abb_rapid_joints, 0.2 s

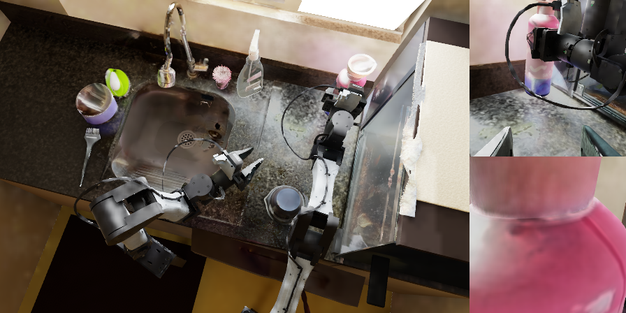R joints 16 158 134 25 2 0, 728 -31 177, 97 24 2, 24 -97 0, 73. L joints -24 94 21 76 -6 -8, 381 80 175, 95 -31 5, -31 -94 14, 42. Camera 79 -62 1118, 27 19 -94, 56 -83 0
T_ROB_R: MoveAbsJ [15.7,157.7,133.6,25.1,1.8,-0.2], vmax, fine, tool0;
T_ROB_R: g_MoveTo 73.5;
T_ROB_L: MoveAbsJ [-24.1,94.4,21.0,76.4,-6.2,-7.6], vmax, fine, tool0;
T_ROB_L: g_MoveTo 41.9;

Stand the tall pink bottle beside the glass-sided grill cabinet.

T_ROB_R: MoveAbsJ [15.7,159.6,134.0,24.4,1.8,0.0], vmax, fine, tool0;
T_ROB_R: g_MoveTo 59.3;
T_ROB_L: g_MoveTo 41.6;
